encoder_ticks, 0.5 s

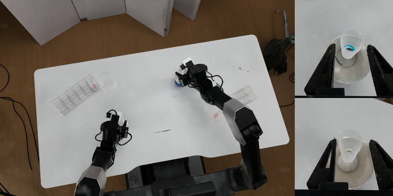R joints 21 132 -89 -3 1 0, 530 -133 112, 71 27 -65, 36 -93 0, 46. L joints -21 100 -39 -13 -1 0, 345 194 116, 63 -26 -73, -38 -93 0, 46. Camera 144 105 1210, 25 -5 -97, -18 -98 0
2284,3552,1040,2013,2056,2052,46,1807,3181,1599,1899,2039,2052,46

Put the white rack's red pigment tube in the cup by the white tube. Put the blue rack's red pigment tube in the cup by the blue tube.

2259,3322,1307,1970,2058,2049,60,2048,3267,1405,1972,1718,2299,52
